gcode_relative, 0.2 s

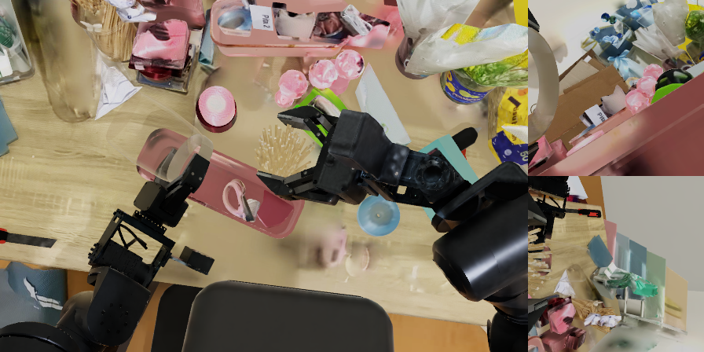R 315 28 397, 18 86 -47, 98 -21 0, 70. L 343 163 163, 92 -38 0, 20 49 -85, 94. Camera 149 20 1160, 17 2 -99, 14 -99 0

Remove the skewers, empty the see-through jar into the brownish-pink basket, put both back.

T1 G91 G1 X0.0 Y0.0 Z0.0 A0.0 B0.0 C0.0 S43.0
T2 G91 G1 X0.8 Y1.9 Z2.3 A-8.2 B3.4 C-0.5 S69.5
